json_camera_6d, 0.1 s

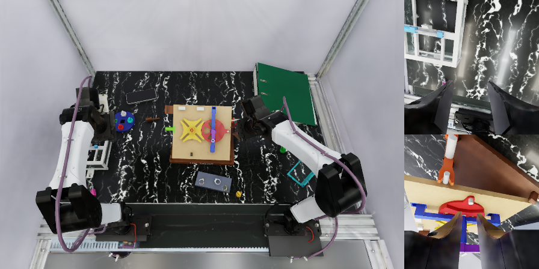R 129 -19 959, -14 -1 99, 30 95 5, 20. L -349 16 896, -15 11 98, 98 -10 17, 48. Camera 968, -1 -51 -86
{"right": {"position": [0.129, -0.019, 0.959], "rotation": [0.943, -0.307, 0.131, 0.302, 0.952, 0.053], "gripper": 0.020}, "left": {"position": [-0.349, 0.016, 0.896], "rotation": [-0.116, -0.989, 0.094, 0.981, -0.100, 0.166], "gripper": 0.048}}

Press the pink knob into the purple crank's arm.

{"right": {"position": [0.129, -0.019, 0.959], "rotation": [0.943, -0.308, 0.130, 0.303, 0.951, 0.052], "gripper": 0.020}, "left": {"position": [-0.362, 0.047, 0.895], "rotation": [-0.092, -0.990, 0.109, 0.993, -0.083, 0.084], "gripper": 0.049}}
